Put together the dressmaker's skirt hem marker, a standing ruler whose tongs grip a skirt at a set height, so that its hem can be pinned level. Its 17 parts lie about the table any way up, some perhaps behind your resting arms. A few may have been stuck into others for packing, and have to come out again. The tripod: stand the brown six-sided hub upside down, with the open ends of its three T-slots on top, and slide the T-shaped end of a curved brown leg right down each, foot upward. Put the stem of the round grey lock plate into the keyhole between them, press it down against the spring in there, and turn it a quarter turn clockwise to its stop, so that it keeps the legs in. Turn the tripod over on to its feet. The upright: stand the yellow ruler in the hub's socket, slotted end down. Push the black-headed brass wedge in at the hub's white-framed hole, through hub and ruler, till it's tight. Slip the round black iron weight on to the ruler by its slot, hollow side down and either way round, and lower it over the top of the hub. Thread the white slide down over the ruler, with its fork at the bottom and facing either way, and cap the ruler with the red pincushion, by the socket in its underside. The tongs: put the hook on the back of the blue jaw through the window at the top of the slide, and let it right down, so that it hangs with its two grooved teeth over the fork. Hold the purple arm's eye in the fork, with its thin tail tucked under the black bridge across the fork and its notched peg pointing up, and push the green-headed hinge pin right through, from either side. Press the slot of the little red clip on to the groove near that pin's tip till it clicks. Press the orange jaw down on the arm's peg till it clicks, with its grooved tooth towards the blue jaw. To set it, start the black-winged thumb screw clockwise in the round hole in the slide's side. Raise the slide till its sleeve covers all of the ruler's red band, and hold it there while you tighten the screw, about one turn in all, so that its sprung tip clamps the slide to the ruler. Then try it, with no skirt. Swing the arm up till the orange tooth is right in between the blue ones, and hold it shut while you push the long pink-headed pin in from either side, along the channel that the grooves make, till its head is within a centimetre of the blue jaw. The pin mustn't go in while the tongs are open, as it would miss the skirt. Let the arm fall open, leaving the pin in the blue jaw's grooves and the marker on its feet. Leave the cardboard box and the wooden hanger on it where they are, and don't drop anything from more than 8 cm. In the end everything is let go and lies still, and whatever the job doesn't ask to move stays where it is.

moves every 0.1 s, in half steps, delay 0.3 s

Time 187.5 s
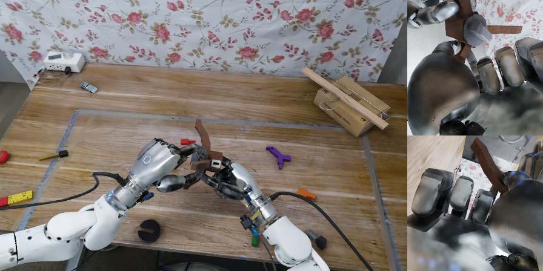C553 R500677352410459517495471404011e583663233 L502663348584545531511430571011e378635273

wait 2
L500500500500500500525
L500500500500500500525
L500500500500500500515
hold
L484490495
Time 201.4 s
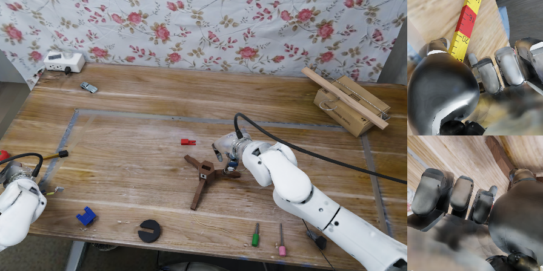C553 R515705371474596499516503401029e593646272 L361721354433571480471500596041e372632255

L498500498500500500481
L498500498500500500481
L498500498500500500481
L500476498
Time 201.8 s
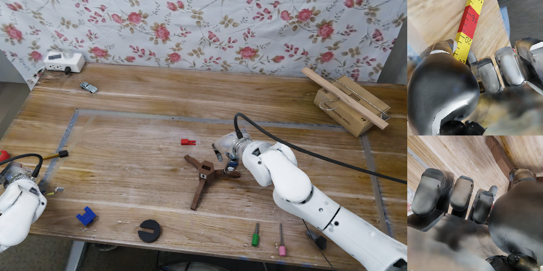C553 R515705371474596499516503401029e593646272 L361722355433572480471500596023e372634254

L500450498
L496432504
L494428504
L494456502e492482493
L496480504e499502492
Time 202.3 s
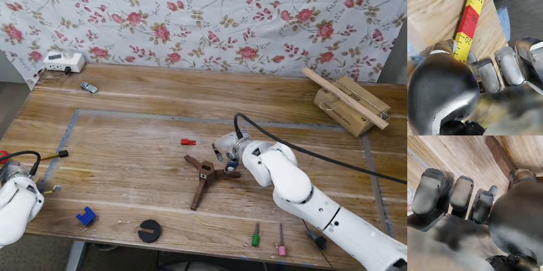C553 R515705371474596499516503401030e593646272 L362717354434572479470501596023e371631253

hold
hold
hold
hold
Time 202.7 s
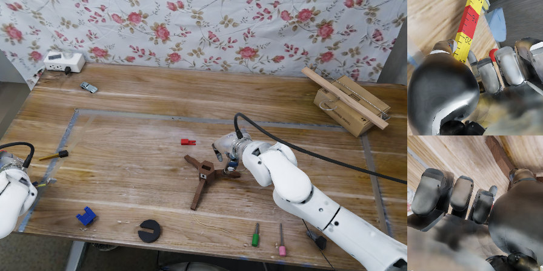C553 R515705371474596499516503401030e594645272 L361710354433572480471500596023e369626252

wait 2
R526474500503482508500 L552482497499514488490
R554446501507464516500 L604464491498528476490
R574428499511458521500 L624446494500536472490
R555424488512456527500 L622448490498536474490e489466457
R514426475512458533500 L621452486498538476490e500516442
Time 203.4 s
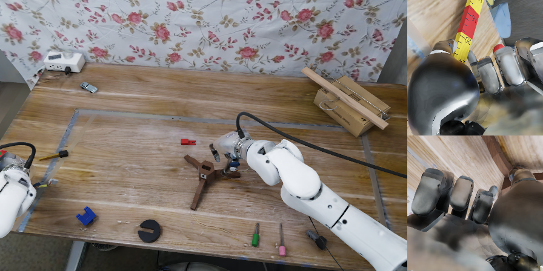C553 R517699370467594496530506405030e599641270 L372707353439578485479503598023e367623250

R482430465512460537500 L623456484498532468490
R455440455513464539500 L623452488498530468490
R445446455510468537500 L624448494500532470490e507528480
R443452456508474534500 L624448496502532470490e509534489
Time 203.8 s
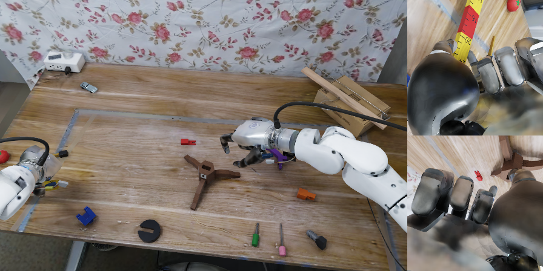C553 R520685365449585491552523418030e607631267 L394699351451587496504506600023e365617244

R447456457508478530500 L626446500502532468490
R470480474505488516500 L626444502502532468490
R491500491500496504500 L624444502502534470490e506514534
R502504498 L624448500500534472490e509520542
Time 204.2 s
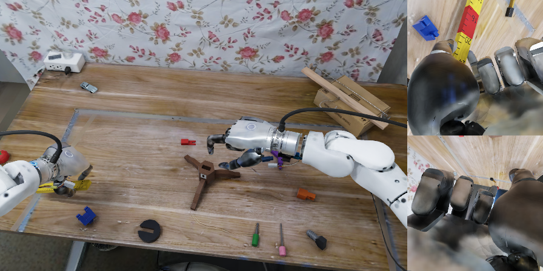C553 R509673357431571485560544433030e606633269 L420690348472596503528505596023e366621241

L626448502500532470490
L626448502502532470490
L624452500502534472490e520530567
L622452498500534472490e531548570
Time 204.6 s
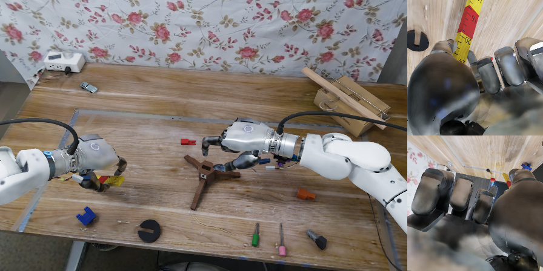C553 R507671355428568483560548436030e605634270 L446680346495600506550497586023e367623248

L626448502500532470490
L616450503500528472490
L606454501500526474490
L592460500501524478490
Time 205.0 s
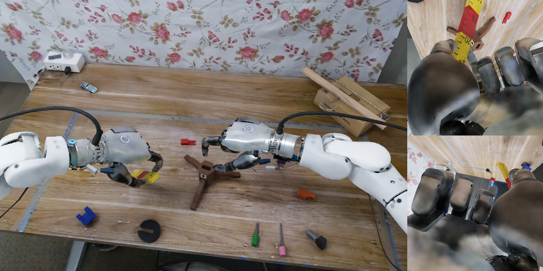C553 R506671354428568483560547436030e605634270 L471672345517599503567486573023e371629260

L584464499501520480490
L580466499501520480490
L578468497499520482490
L548480501499510490490
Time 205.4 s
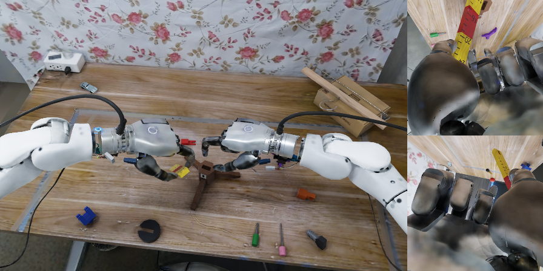C553 R506671354428568483560547436030e605634270 L492664344534594498576473559023e381638273

L520488501500504496490
L504496500
hold
hold
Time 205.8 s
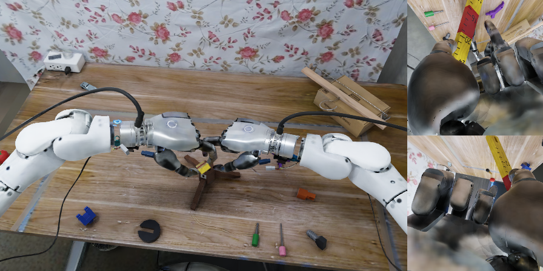C553 R507671354428568483560547436030e605634270 L501660344541591495579468552023e387641280

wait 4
R496518506500502502500
R493532510498504502500
R491532511
R486524505
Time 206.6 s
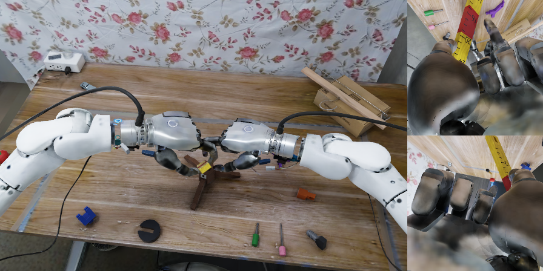C553 R507672355428568483560548436030e604634270 L501660343541591494579468552023e387641280

R484518503500502502500
R484514501
R486514499498502502495
R486510499500500502495
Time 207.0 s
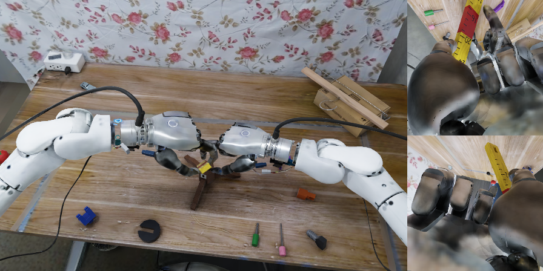C553 R505677356428567484559547434030e602637271 L501660343541591494579468552023e387641280

R486510499
R488508499
R490506499498500500493
R490504499498502500493
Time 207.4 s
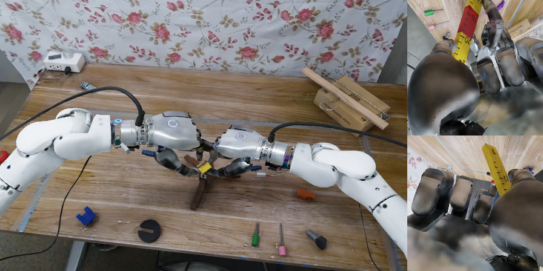C553 R503680356427567484558548434027e601638270 L501660343541591494579468552023e387641280

R492500501500502500480
R494500498500500502482
R498500500500500500494
R500500502500500500494
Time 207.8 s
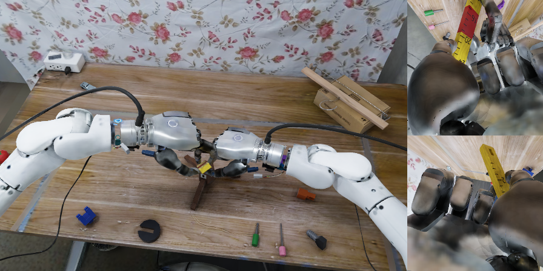C553 R501681355427567484558547434015e600639270 L501660343541591494579468552023e387641280

R498498502500500500494
R498498502
L500500500500500500525
L500500500500500500525
L500500500500500500517
hold
L490476501
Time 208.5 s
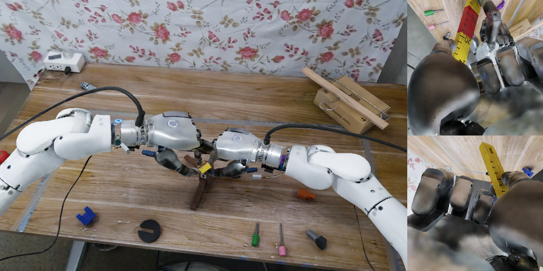C553 R500681355427566484558547433010e600639270 L501660343541591494579468552031e387641280

L480454501
L472442508
L471442510
L481466509
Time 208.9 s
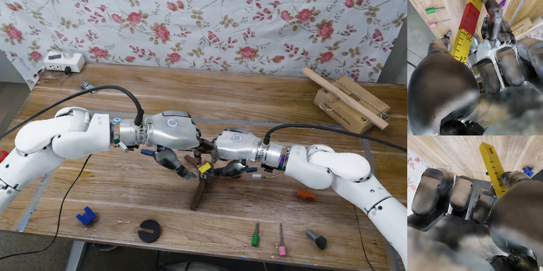C553 R500681355427566484558547434010e600639270 L500656343542591493579468552041e386639281

L491490509
L496502502
L496502502
L496502502
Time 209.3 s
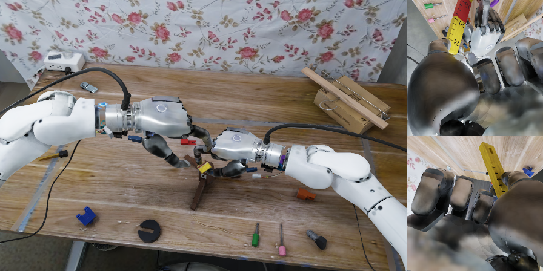C553 R500681355427566484558547434010e600640270 L497648344542591494579467552041e384636282

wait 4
R503502510488520507494 L479500517477494489500
R503506522477542511494 L458502535455488479500
R507516514473546510494 L447512549447482479500
R502518504475542510494 L453516547447484479500
R502514506477540511494 L459516545446484477500
R502512506477538511494 L465518542446484475500
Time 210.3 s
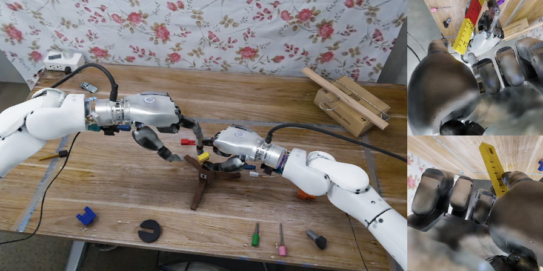C553 R501680360421561493541543419010e602641264 L491647348551583479573472562041e383636282

R500510506479536509494 L472522540446484477500
R496506506481534509494 L478526539446484477500
R496504506481534511494 L488528537446486475500
R499504508481534511494 L496532534444486475500
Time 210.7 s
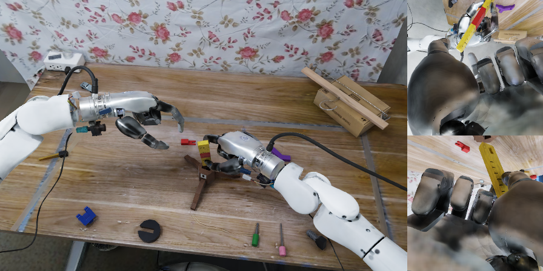C553 R502682364417555507511530405010e602645254 L483648357567561457561487578041e385637282

R497502510481532511494 L508536532444486477500
R495500510483532511494 L516538531446486477500
R497498512483532511494 L526542528446486475500
R495500510483532511494 L532544528446486475500
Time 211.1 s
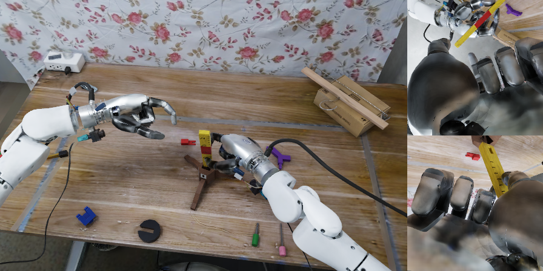C553 R503684367417552521485516402010e597651249 L479652366581529448551510585041e389642283

R494500506490518507494 L540548526446486475500
R490496499 L546548527446486475500
R498494500 L552550525446486475500
R500496502 L554548523448486475500
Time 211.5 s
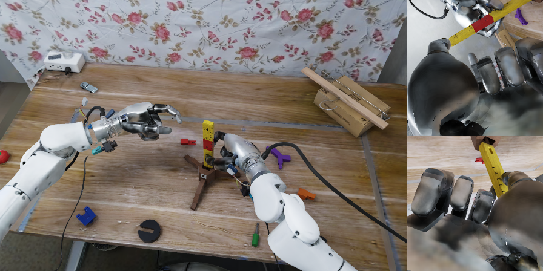C553 R503685370420550533463502407010e589658249 L483659374588495453546534582041e395647282

R500496502 L555548521450488477500
L557548520452488477500
L539528510473494486500
L520510497492500495500
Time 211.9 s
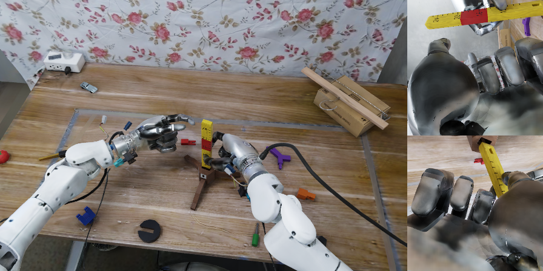C553 R503685370420549533462501407010e588659249 L493670381589462474545557568041e403654280

L504500498
hold
hold
R500504500
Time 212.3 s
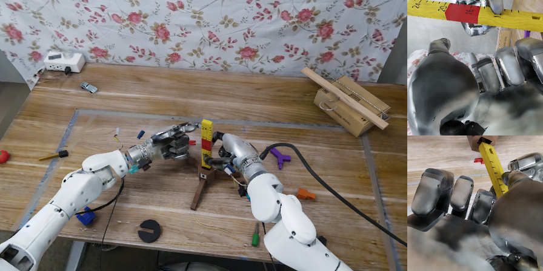C553 R503685370420549533462502407010e588659249 L497673383587454481547562562041e408656280

R498510500498500500494
R500510498
R500508498
R500506498
R500504498
R500504498
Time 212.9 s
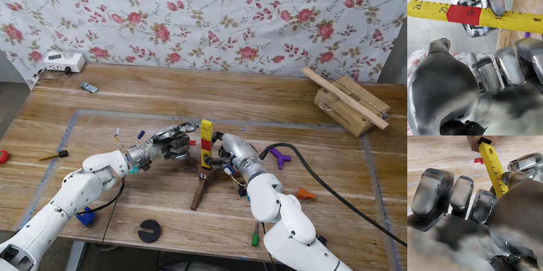C553 R502685370420549533462502407010e588659249 L497673383586454481547562562041e408657280

R500504498
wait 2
R500508498
R500512500498498500494
R500514500
R500512500
R500506500
hold
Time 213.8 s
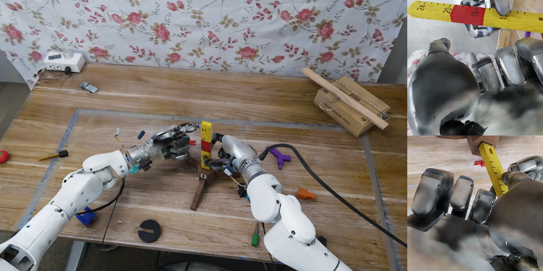C553 R502687370419550532463500407010e588659249 L497673382586453481547562562041e408657280

hold
hold
R500510500
R500518500
